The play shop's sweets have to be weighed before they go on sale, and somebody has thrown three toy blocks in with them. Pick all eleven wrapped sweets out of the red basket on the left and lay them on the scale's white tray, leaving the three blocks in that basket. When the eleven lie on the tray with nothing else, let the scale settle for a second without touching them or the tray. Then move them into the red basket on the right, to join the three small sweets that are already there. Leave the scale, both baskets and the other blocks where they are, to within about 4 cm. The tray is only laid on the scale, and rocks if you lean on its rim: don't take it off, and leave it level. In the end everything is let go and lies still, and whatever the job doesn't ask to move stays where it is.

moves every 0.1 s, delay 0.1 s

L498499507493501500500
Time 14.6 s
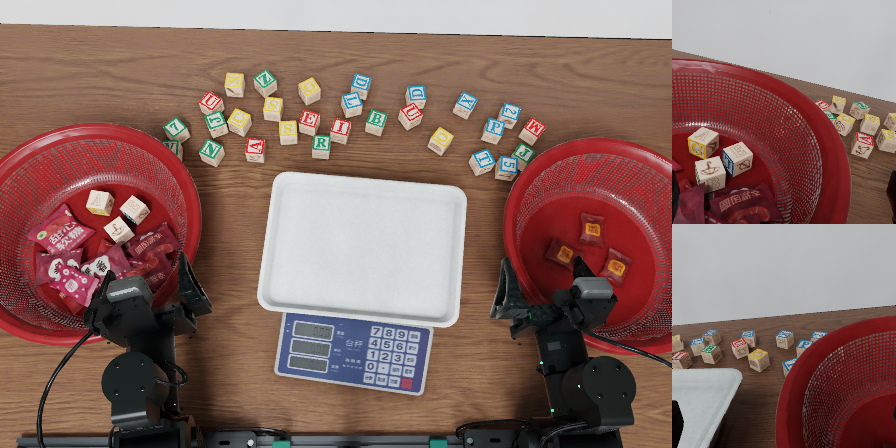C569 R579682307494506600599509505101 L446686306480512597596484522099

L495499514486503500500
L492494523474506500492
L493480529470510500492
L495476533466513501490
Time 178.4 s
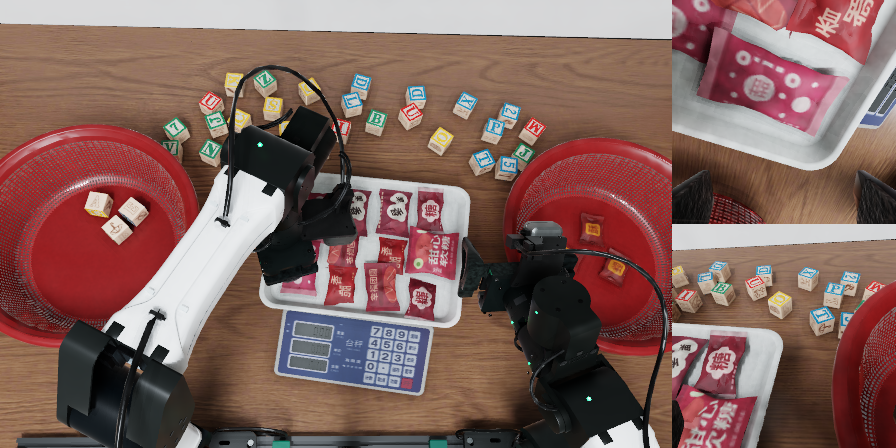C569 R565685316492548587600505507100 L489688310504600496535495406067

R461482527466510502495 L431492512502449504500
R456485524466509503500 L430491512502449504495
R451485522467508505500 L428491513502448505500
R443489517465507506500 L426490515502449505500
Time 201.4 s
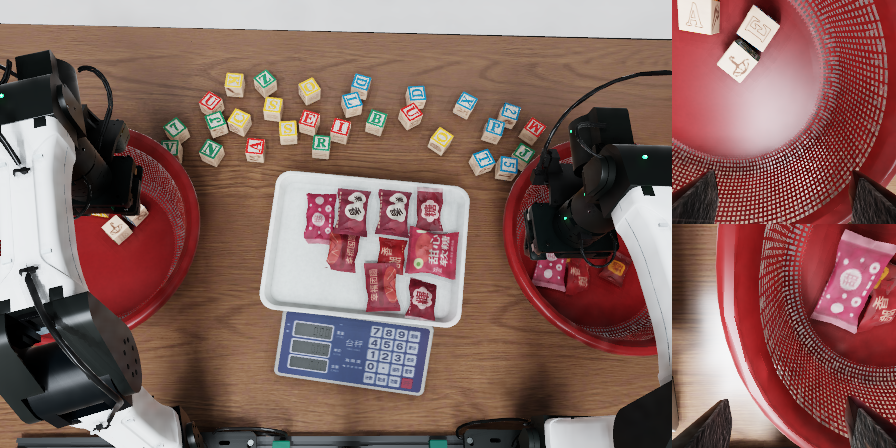C569 R580688311501600502600499504055 L433685323500600501600500501063

R421505475498505501500
R422505477498506501500
R423506479498506501500
R429505485498507501500
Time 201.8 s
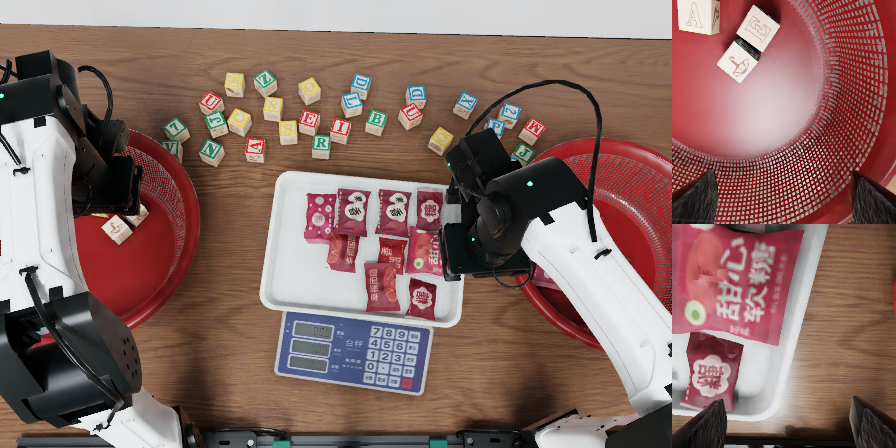C569 R553690305502600500600498509059 L433685323500600501600500501063

R435503488499507501500
R454501491500507501500
R468501492499506501500
R484501495499506501500
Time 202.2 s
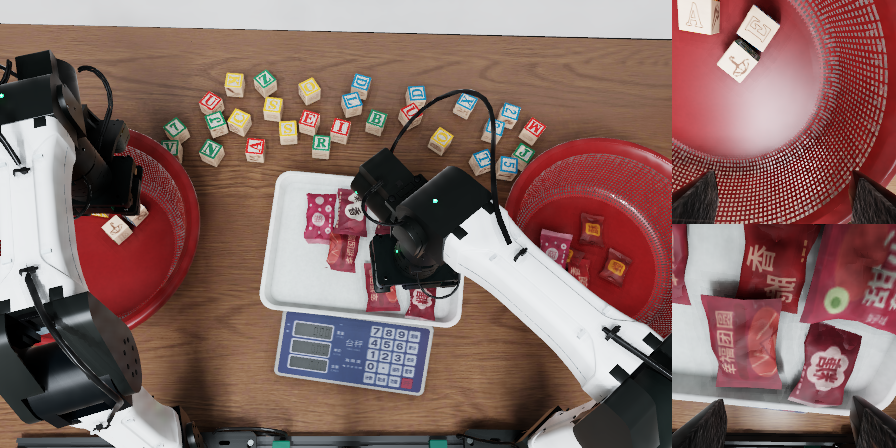C569 R533691302502600500600498508059 L433685323500600501600500501063

R491500496499504500500
R496500496499503500500
R496500496
R497501495
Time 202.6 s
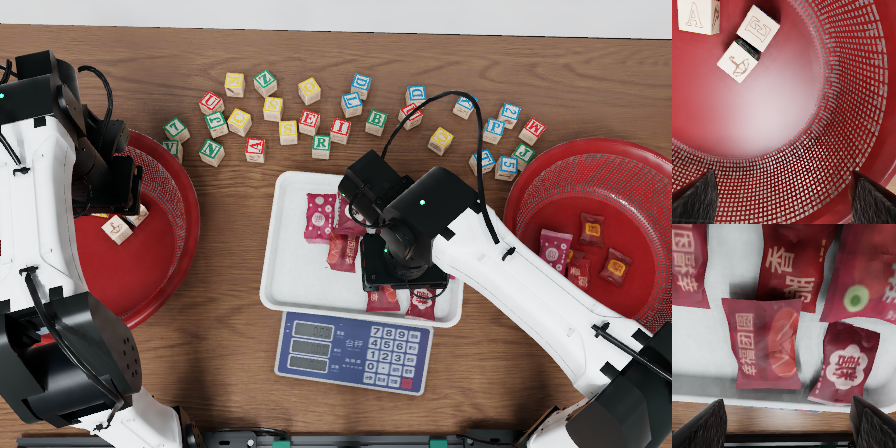C569 R531691302501600500600499504059 L433685323500600501600500501063

R497501495
R498501496
R499501497
hold
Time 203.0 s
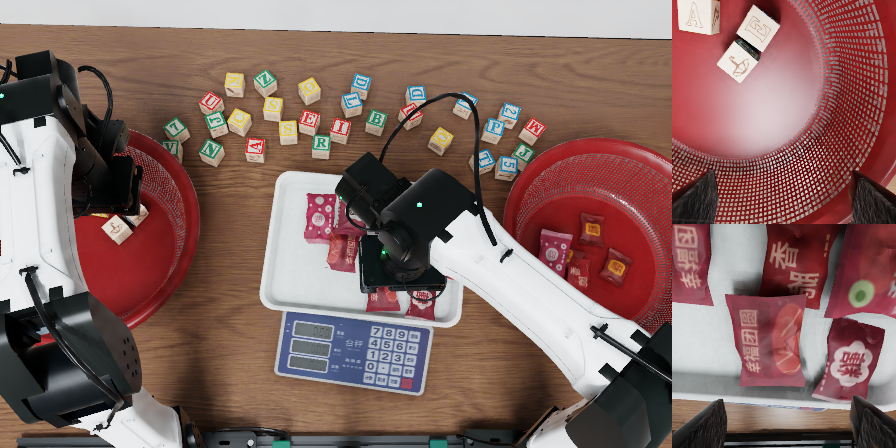C569 R530691301501600500600499503059 L433685323500600501600500501063

hold
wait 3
R498508498
R494515497500499500500
R495529496
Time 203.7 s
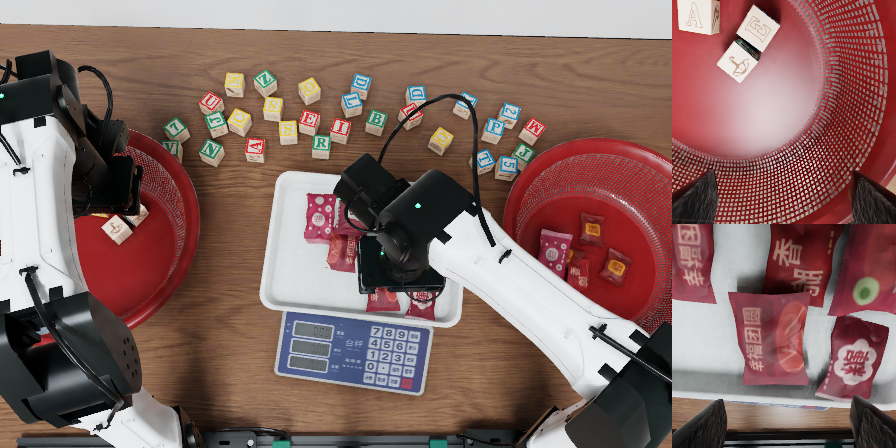C569 R529691301500600501600500503059 L433685323500600501600500501063

R500541494498499498500
R504538494497499497500
R506528494497499497500
R505519495
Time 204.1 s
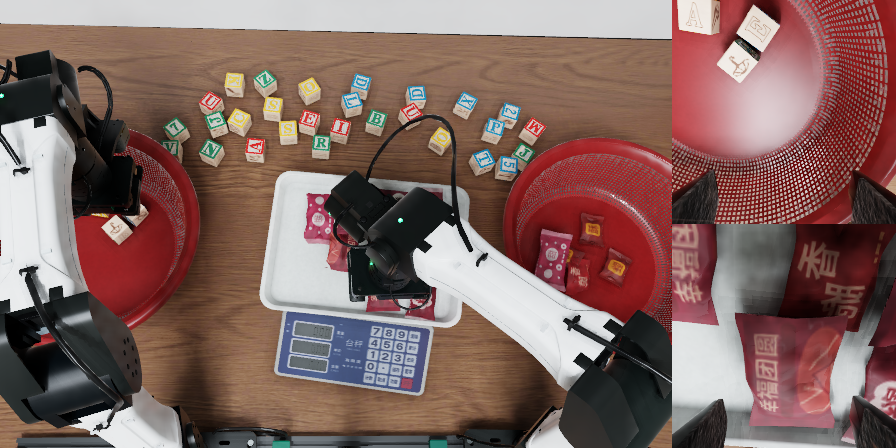C569 R527701301500600501600500505059 L433685323500600501600500501063

R504516496
R504516496
R505515495498500498500
R505512495498500498500
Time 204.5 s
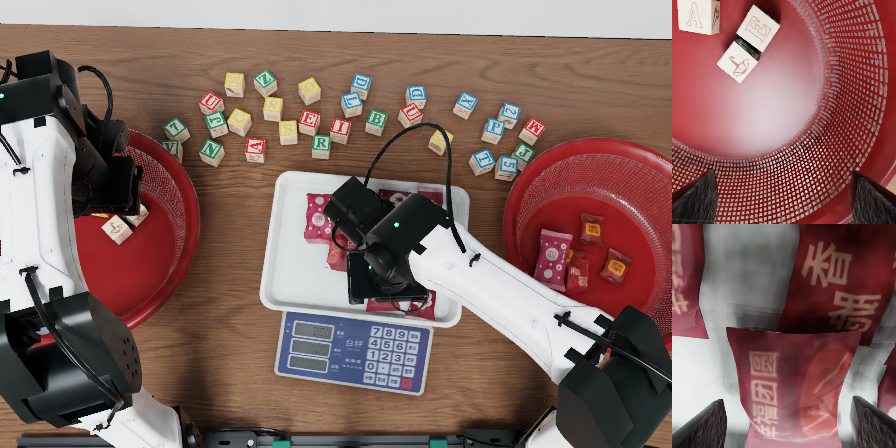C569 R527705301500600501600500505059 L433685323500600501600500501063

R505510495498500498500
R504508496498500498494
R504507496498500498494
R504507497498500498487
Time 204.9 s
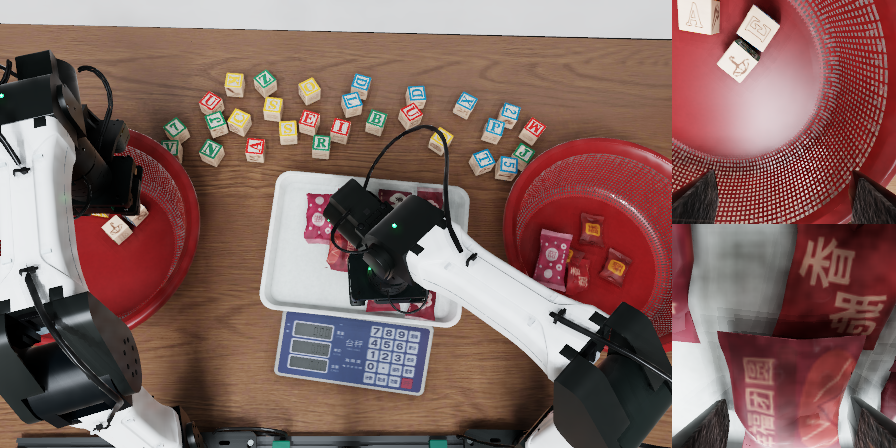C569 R527706300501600500600499505055 L433685323500600501600500501063

R504505497499500499487
R503505497499500499487
R503503498499500499487
R504503498499500499487
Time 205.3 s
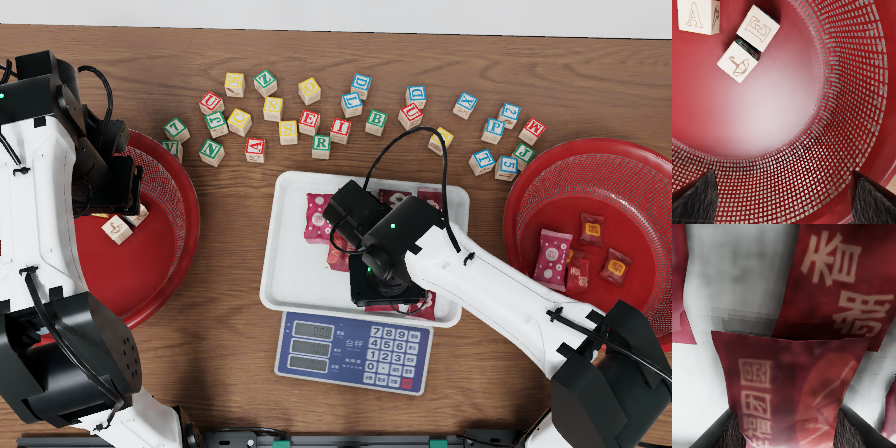C569 R527707300501600499600499505039 L433685323500600501600500501063

R504503498500500498487
R504503498500500498487
R504503498500500498494
R504503498500500498494
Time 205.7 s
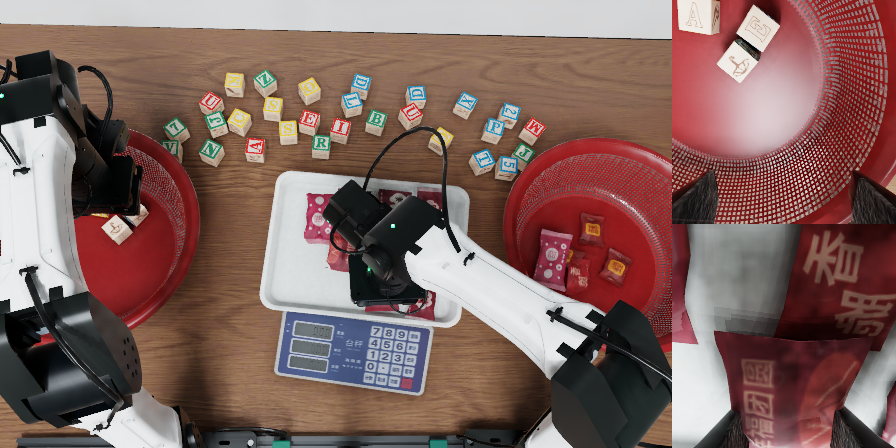C569 R527707300500600499600500505037 L433685323500600501600500501063

R504503498500500498494
R504503498500500498504
R504503498
R504503498
R504503498
R504503498
R504503498
R504503498
R502495501502500500500
R499487504504500503500
R505467497504500503500
R511447489504500502500
R534442496505500503500
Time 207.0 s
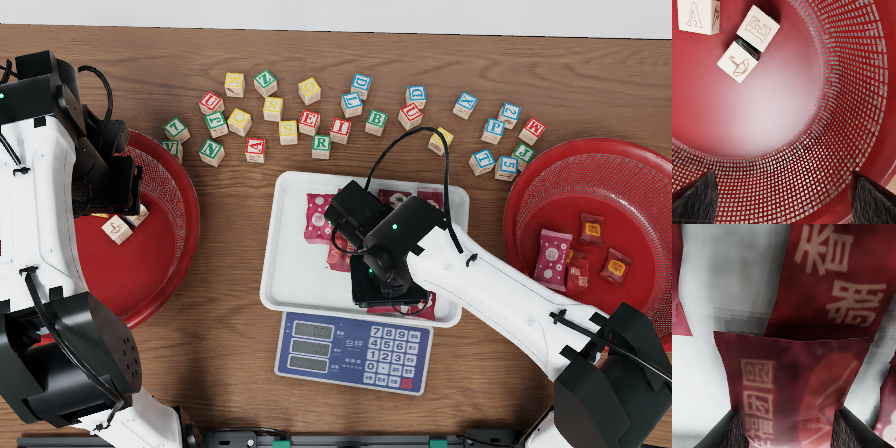C569 R529704298502600497600498505037 L433685323500600501600500501063

R550447511508500506500
R569464521507499505500
R580479522504496503500
R583490518502493501500
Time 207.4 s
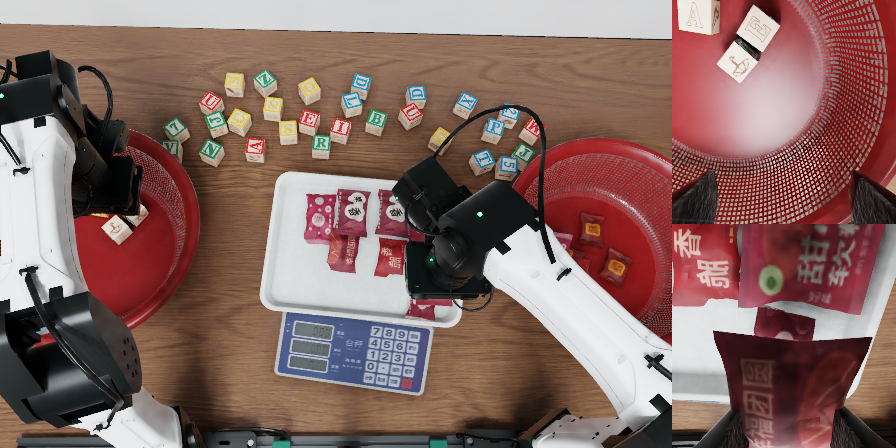C569 R547691300499600501600501499037 L433685323500600501600500501063

R583492517501491500500
R582491516502490501500
R581491516502489501500
R581490517502488500500
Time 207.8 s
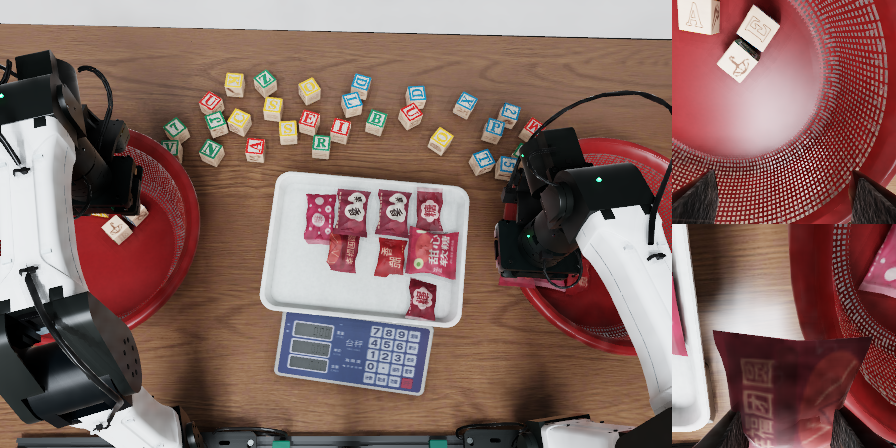C569 R576691306499600499600501495037 L433685323500600501600500501063

R581490521502488500500
R582489525504489499500
R584488524504489499500
R581502521503490498500
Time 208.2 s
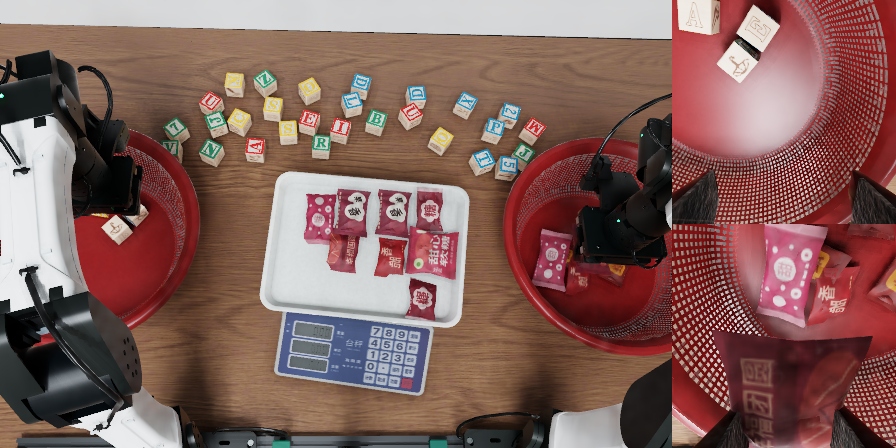C569 R603691311498600498600502497037 L433685323500600501600500501063

R578516520503490498500
R555541514502491497500
R535558511502492497500
R514560501500494499500
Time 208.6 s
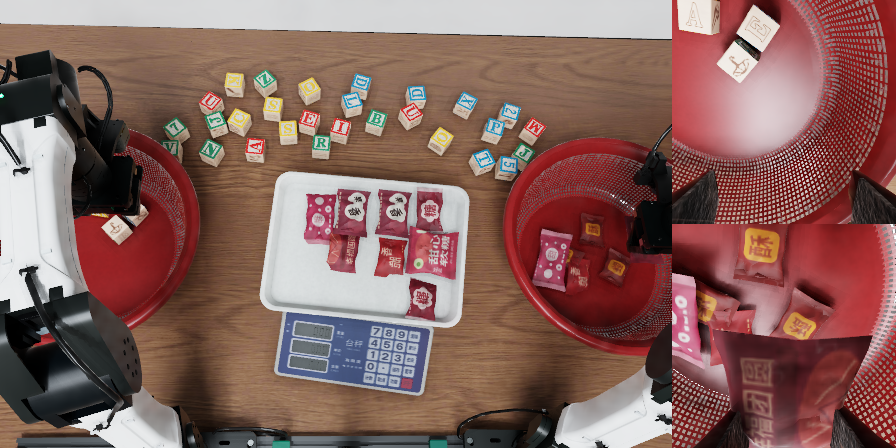C569 R626701318499600500600501501037 L433685323500600501600500501063

R504559494497496501500
R504540494
R505525496
R506510498500499499514
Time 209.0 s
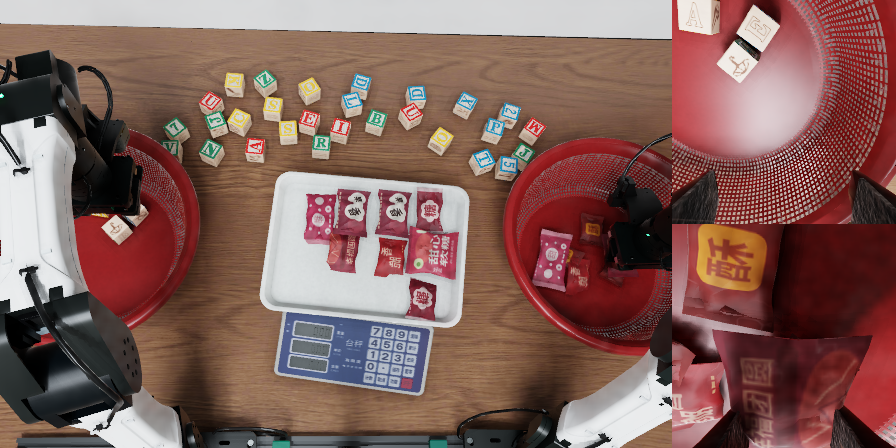C569 R626720317498600499600502505037 L433685323500600501600500501063

R506503499501500499514
R507500499501500499509
R507499500
R507498500
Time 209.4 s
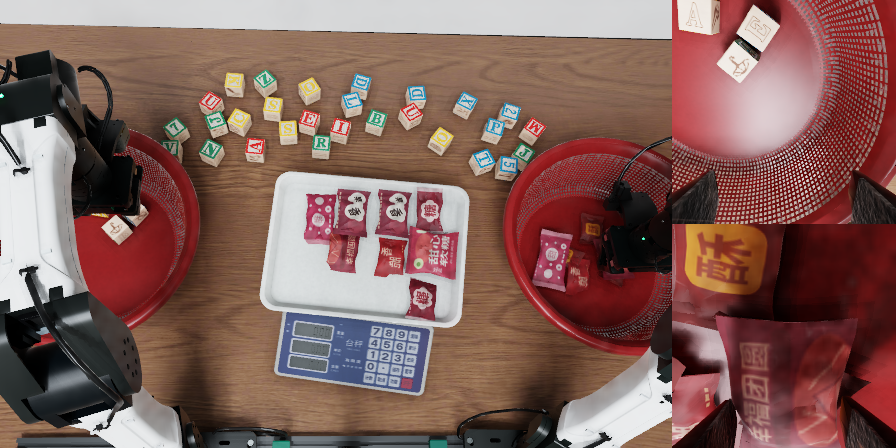C569 R626722317498600498600502505050 L433685323500600501600500501063

R507498500
R506498500
R504498501
R503498502
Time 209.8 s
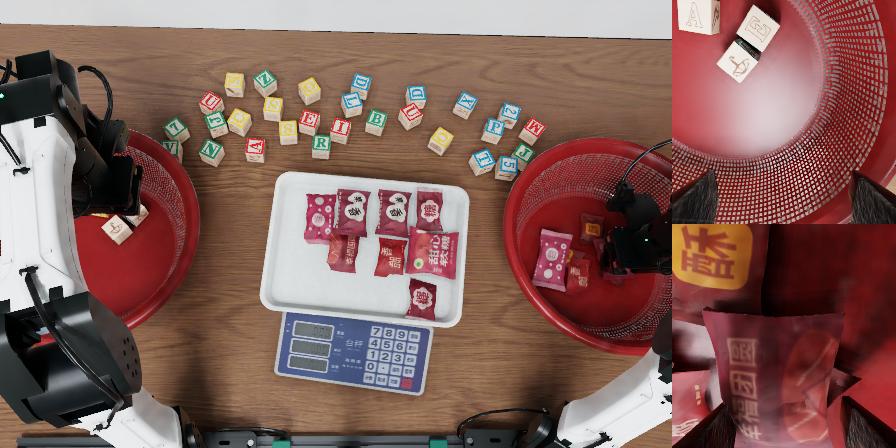C569 R627722316498600499600502505050 L433685323500600501600500501063

R502498502
R501498502
R501498502
R501498502
R501498502
R501498502
R501498502
R501499502
R501498502
R501498502
R501499502
hold
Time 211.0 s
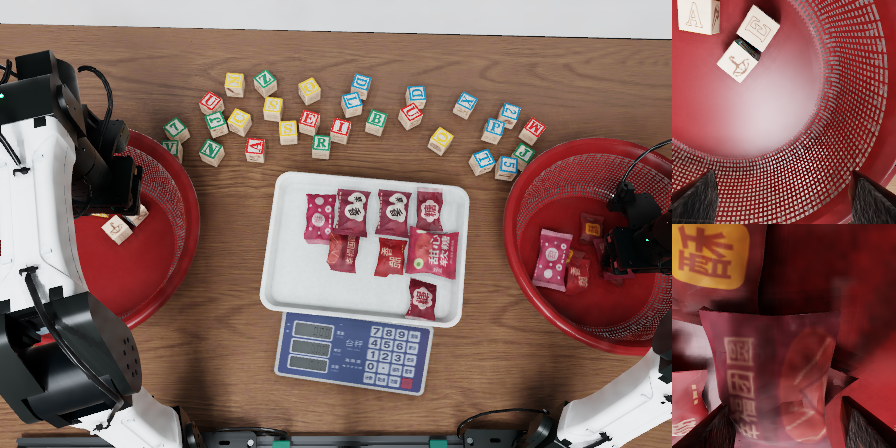C569 R627722317499600499600501505050 L433685323500600501600500501063

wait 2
R500492500
R500484500
R500462500
R500442499
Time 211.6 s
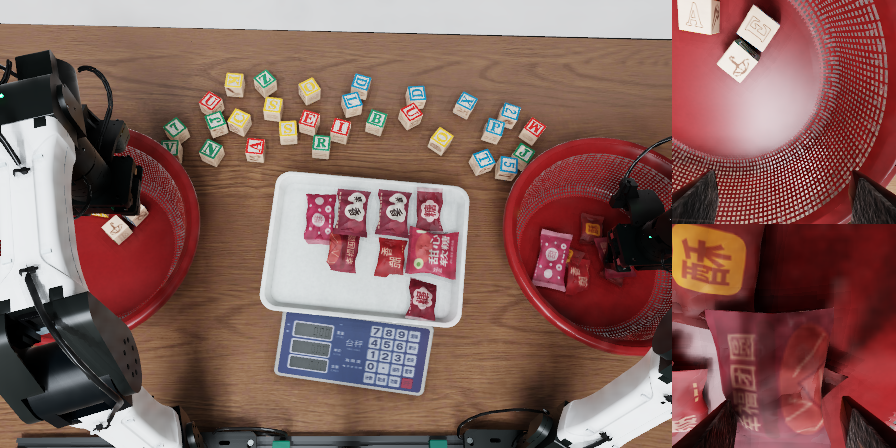C569 R628719317498600498600502505050 L433685323500600501600500501063

R496425503503500498500
R491416505505500497500
R466434503504501497500
R443454503504502498500
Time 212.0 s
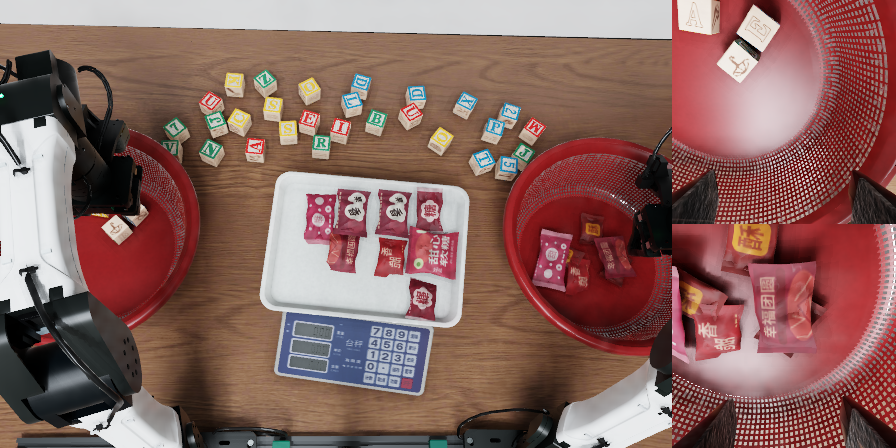C569 R626697317499600497600502505050 L433685323500600501600500501063

R422477501501503499500
R416491497500506501500
R414502490498508502506
R415506488497510502506
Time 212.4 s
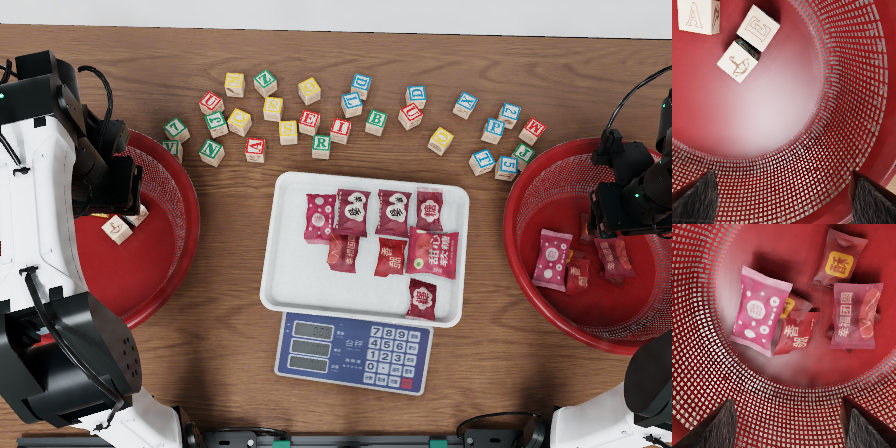C569 R603688320502600502600498509051 L433685323500600501600500501063

R415506487497511502505
R416505488498511502500
R417505488498512501500
R418505488498512501500
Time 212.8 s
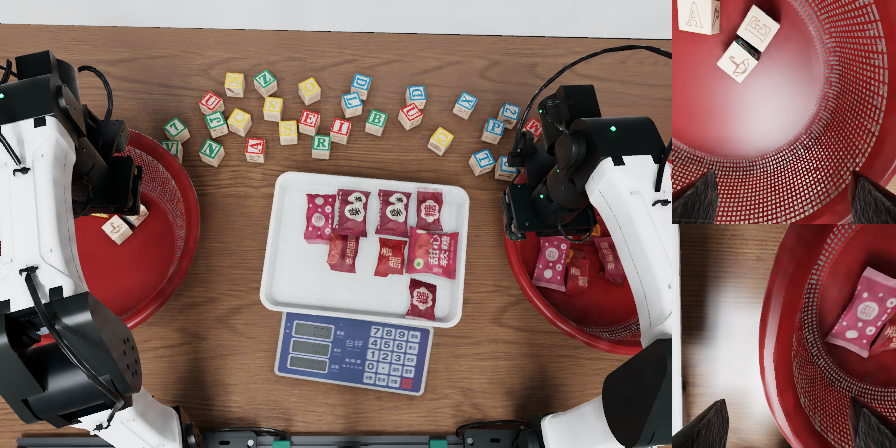C569 R574689319502600500600498508058 L433685323500600501600500501063

R418505491499512501500
R418506495499512501500
R418506496498512501505
R418506496498511501505
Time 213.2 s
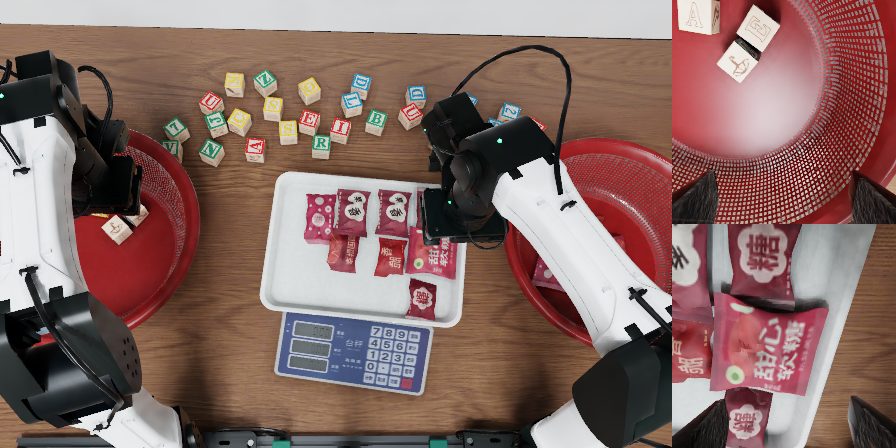C569 R547689317502600502600498505059 L433685323500600501600500501063

R427506494497510501500
R435506492497509500500
R454504493497508500500
R468504494498507500500
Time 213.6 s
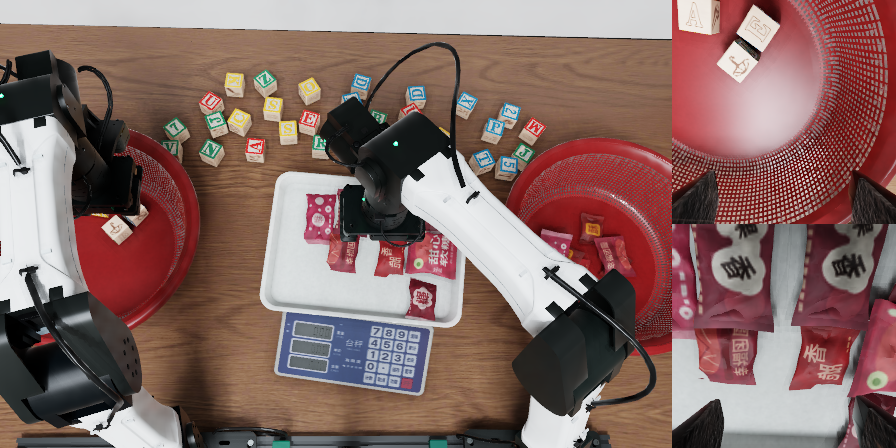C569 R522690318500600502600500500062 L433685323500600501600500501063

R485504493497506499500
R493504493497504499500
R497504493497502499500
R497504493497501499500
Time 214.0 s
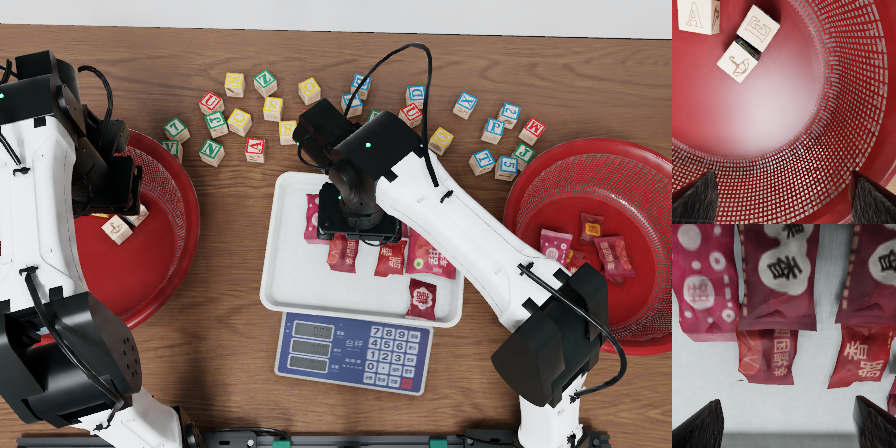C569 R517690318500600503600500495062 L433685323500600501600500501063

R497504493497501499500
R497504493497501499500
R497504494
R498503496
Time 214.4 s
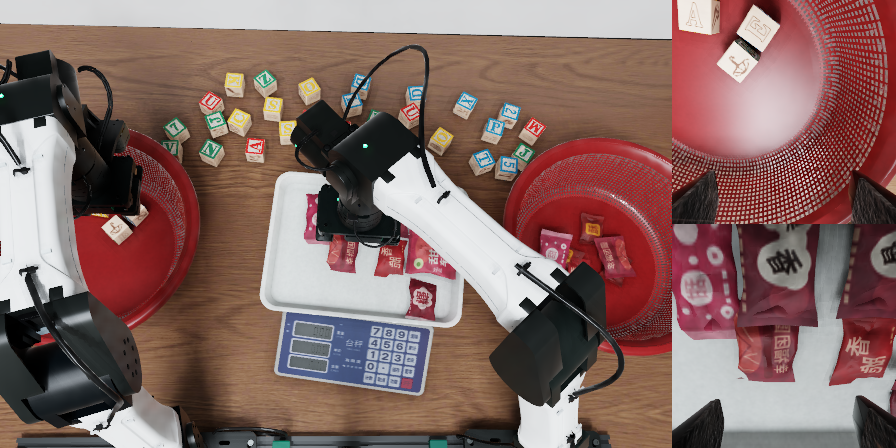C569 R516691317500600501600500494062 L433685323500600501600500501063

R499501498
hold
hold
hold
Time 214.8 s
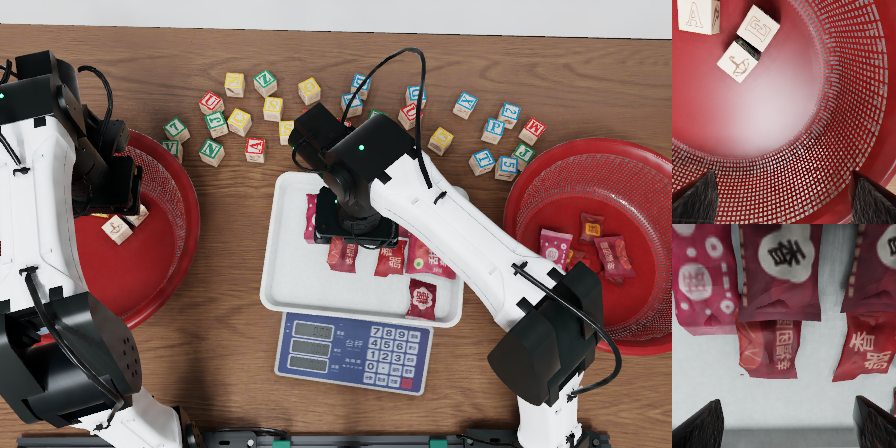C569 R516691316501600500600499494062 L433685323500600501600500501063

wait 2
R496508499500501500500
R493516498500504500500
R493530496499505499500
R497543494498506498500
R503541493497505497500
R506532494497504497500
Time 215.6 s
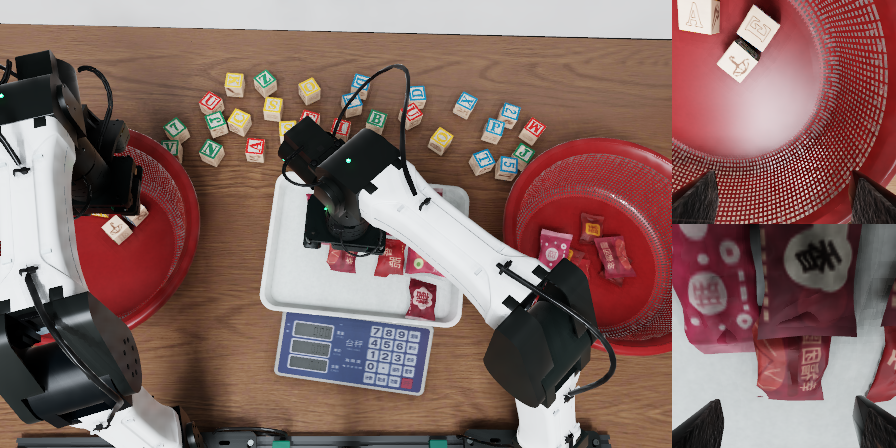C569 R512699316499600501600501490062 L433685323500600501600500501063

R506521496498502498500
R505518496
R505517496498501498500
R505517496497501497500
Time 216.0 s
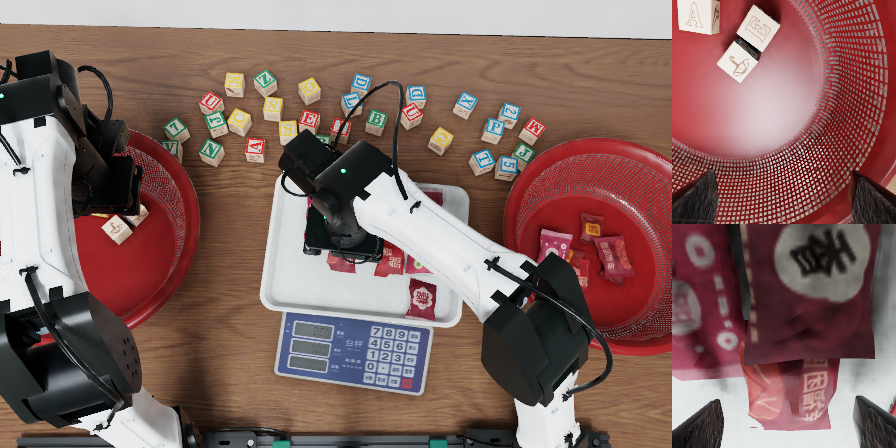C569 R513704316500600501599500488062 L433685323500600501600500501063

R504514497497501497500
R504512497498500497500
R503508497499500498494
R503508498499500498494
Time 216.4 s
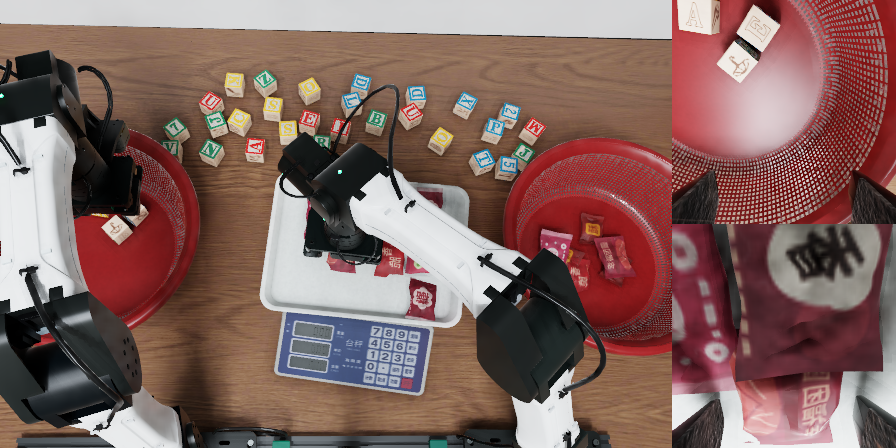C569 R513706316501600499599499488061 L433685323500600501600500501063

R504508498499500498487
R505508498498500498487
R505508498499500498487
R506507498499500497487
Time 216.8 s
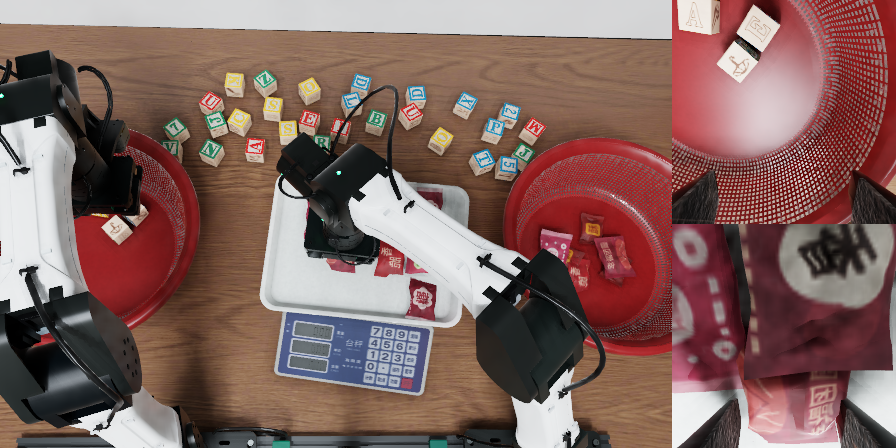C569 R512706316500600499599500488044 L433685323500600501600500501063

R506507498499500497487
R506507498499500497487
R506507498499500497487
R506507498499500497494
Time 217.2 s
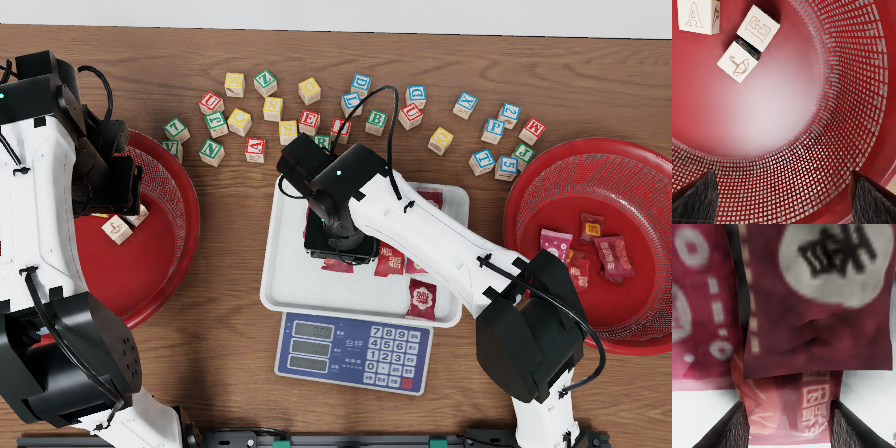C569 R512706316500600499599500488037 L433685323500600501600500501063

R506507498499500497494
R506507498499500497494
R506507498499500497504
R506507498
R506507498
R506507498
R506507498
R506507498
R506507498
R504498501501500499500
R502489503503500501500
R506469495503500501500
R510449487503500501500
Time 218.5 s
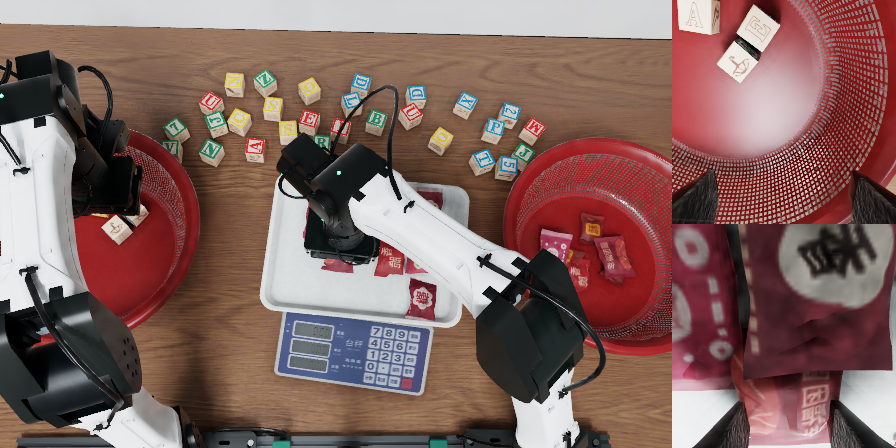C569 R512706315501600499599499488037 L433685323500600501600500501063

R534442490504500503500
R549439501509500508500
R571453506508500507500
R585471508505499504500
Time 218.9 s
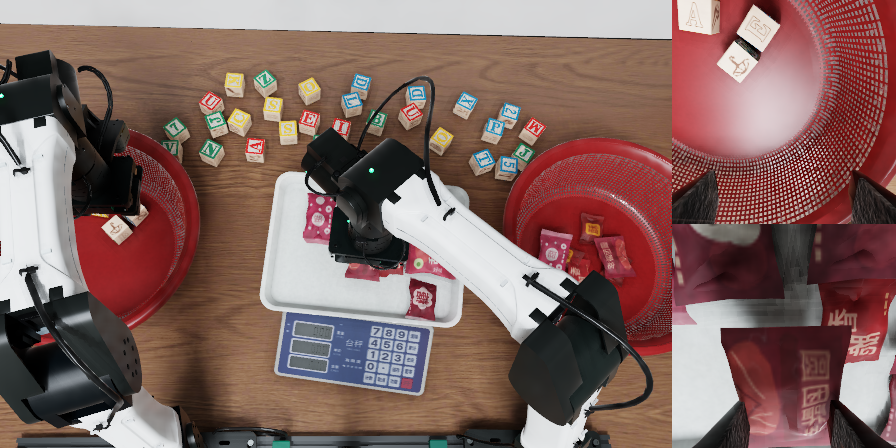C569 R524695311502600498599498486037 L433685323500600501600500501063

R587485507502496502500
R585488506502494501500
R584486506504493502500
R583485505504492502500
